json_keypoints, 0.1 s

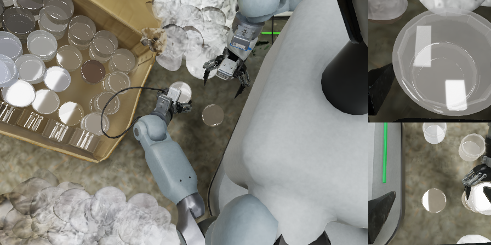R 150 -113 324, 0 50 -86, 100 0 0, 101. L 299 -128 87, 0 -71 -70, -100 0 1, 101. Camera 135 190 1085, 10 -21 -97, -91 -41 0
{"right": {"points": [150.0, -173.4, 427.8, 89.8, -112.9, 324.0, 211.0, -113.2, 324.2]}, "left": {"points": [299.5, -42.4, 171.4, 238.7, -128.0, 87.6, 359.4, -127.8, 86.7]}}

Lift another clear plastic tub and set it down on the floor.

{"right": {"points": [150.0, -173.4, 427.8, 89.7, -112.8, 324.0, 211.1, -113.2, 324.2]}, "left": {"points": [298.8, -45.3, 164.6, 249.4, -130.1, 79.6, 348.5, -130.0, 79.6]}}
